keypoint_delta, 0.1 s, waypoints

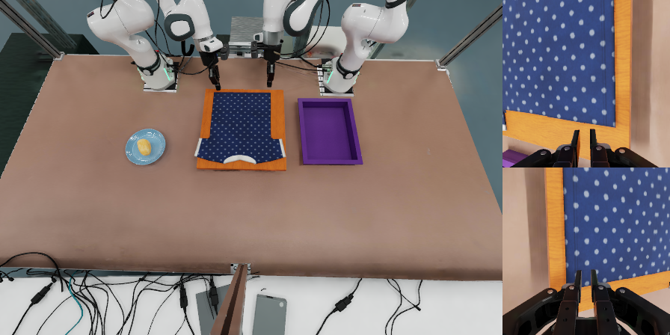R -168 806 701, 16 90 -41, -2 -41 -91, 15. L 89 776 695, -1 92 -40, 1 40 92, 15. Camera 932, 0 95 32, 100 0 0

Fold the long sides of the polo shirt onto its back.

R501498500500506516500495489 L500498500502506514502495487
